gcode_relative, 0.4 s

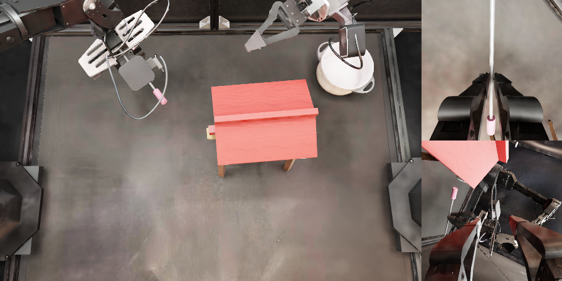R 251 -65 253, -51 77 -38, -45 14 88, 34. L 296 162 92, -3 -15 -99, 60 -79 11, 4. Camera 4 -1 705, 20 1 -98, -1 -100 -1

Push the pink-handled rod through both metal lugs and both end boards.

T1 G91 G1 X0.2 Y-21.7 Z2.1 A-2.3 B9.7 C-3.8 S33.5
T2 G91 G1 X-2.5 Y-57.1 Z12.6 A-2.1 B0.9 C8.4 S0.0
